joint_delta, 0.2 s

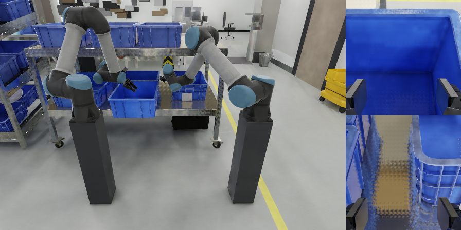R joints -141 -34 90 -194 -121 25, 617 23 235, 82 0 -57, -1 -100 -1, 60. L joints -198 -53 127 -183 -136 64, 479 283 216, 0 -75 -66, -100 0 0, 60. Camera -1045 -3 758, 89 -1 -45, -1 -100 0

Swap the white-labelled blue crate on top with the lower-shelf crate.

R510513478518493508501 L515475524528514529501
